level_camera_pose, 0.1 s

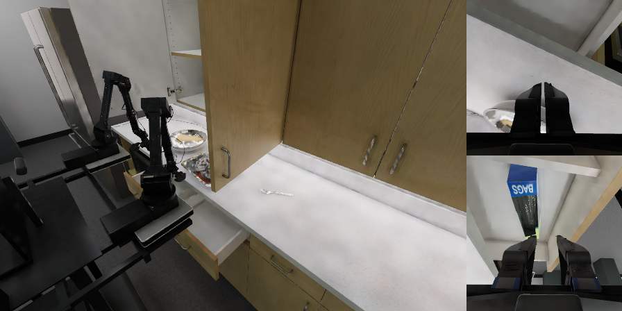R -410 763 946, -39 90 17, -52 -6 -85, 28. L -506 721 1207, 39 90 17, -86 29 42, 3. Camera 780, 0 52 85, 100 0 0
R397691486461590517448494415028 L374680552539590517414529542003

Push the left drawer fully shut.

R399687487461590519447495415028
